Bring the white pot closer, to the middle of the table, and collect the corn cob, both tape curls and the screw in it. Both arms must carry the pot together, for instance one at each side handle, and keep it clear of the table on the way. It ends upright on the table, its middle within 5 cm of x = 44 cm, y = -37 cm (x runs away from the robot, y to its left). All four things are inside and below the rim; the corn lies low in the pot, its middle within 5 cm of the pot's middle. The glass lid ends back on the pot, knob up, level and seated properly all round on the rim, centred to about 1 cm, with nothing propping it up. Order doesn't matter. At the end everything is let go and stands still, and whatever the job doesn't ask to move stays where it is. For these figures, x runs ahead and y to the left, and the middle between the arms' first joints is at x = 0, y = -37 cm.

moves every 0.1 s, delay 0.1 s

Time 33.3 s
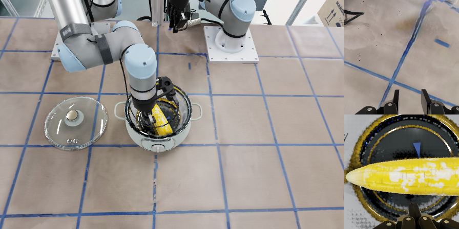C560 R486687348500600500544500410003 L509667456489599495543500409033

R501508502500500500529 L507510617498500504500
R501499501500500500529 L507509610498500504500
R500491501500500500529 L507508604498500503500
R500475501500500500520 L506507583
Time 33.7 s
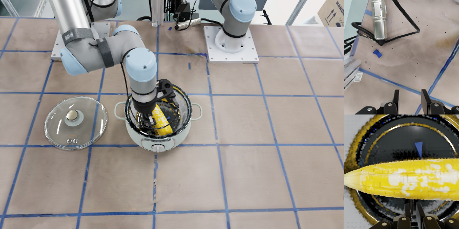C560 R486689349500600500544500410027 L510669483486599493543500410033

R500460501500500500505 L505505565499500502500
R501440500 L504502542
R501425500 L502500525
R501422500 L501499513
